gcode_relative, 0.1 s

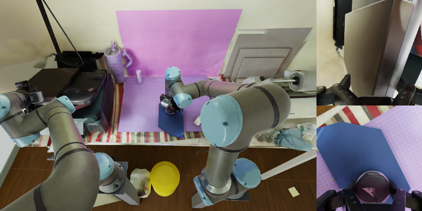R 401 -4 50, 0 0 -100, 47 88 0, 67. L 288 662 303, 65 31 -70, -68 -18 -71, 88. Camera -192 32 974, 55 4 -83, 5 -100 -2

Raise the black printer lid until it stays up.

T1 G91 G1 X-0.4 Y-0.1 Z-0.7 A0.0 B0.0 C0.0 S26.8
T2 G91 G1 X-0.2 Y-0.2 Z-0.5
